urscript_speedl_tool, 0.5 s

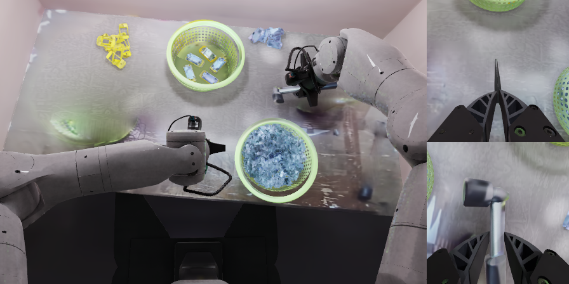R 288 809 402, -13 98 15, -15 -17 97, 21. L -1 818 224, 10 93 34, 99 -10 -2, 11. Camera 869, 4 96 27, 100 -4 0

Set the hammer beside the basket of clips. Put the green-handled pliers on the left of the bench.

speedl(in_tool([0.002, 0.004, -0.024, 0.00, 0.00, 0.00]), a=5) # right
rq_move(255) # right
speedl(in_tool([0.000, 0.000, 0.000, 0.00, 0.00, 0.00]), a=5) # left
rq_move(255) # left
